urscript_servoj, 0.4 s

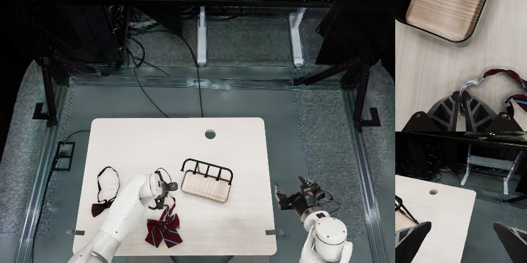R joints -114 -82 124 -135 -10 49 55, 358 -303 274, 80 21 -57, 27 -96 2, 82. L joints 74 -62 -53 -84 39 31 -65, 395 138 16, 14 -19 -97, -99 -12 -12, 3. Camera 80 -2 1312, 41 0 -91, 0 -100 0
servoj([-1.9901, -1.4332, 2.1698, -2.3499, -0.1738, 0.8554, 0.9520]) # right
rq_move(0) # right
servoj([1.2829, -1.0762, -0.9271, -1.4743, 0.6855, 0.5477, -1.1360]) # left
rq_move(245) # left

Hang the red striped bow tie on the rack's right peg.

servoj([1.2897, -1.0737, -0.9310, -1.4819, 0.6802, 0.5467, -1.1317]) # left
rq_move(255) # left
